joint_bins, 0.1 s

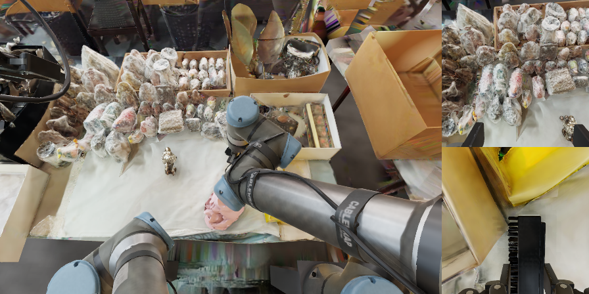R joints -39 -103 -126 -39 85 165, 414 -42 36, 8 -4 -100, -91 40 -9, 35. L joints -46 -55 -109 -85 72 42, 379 369 434, 49 0 -87, -2 -100 -1, 88. Camera 81 -4 750, 45 3 -89, 5 -100 -2

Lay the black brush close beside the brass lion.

128 128 128 128 128 128 36 128 128 128 128 128 128 255
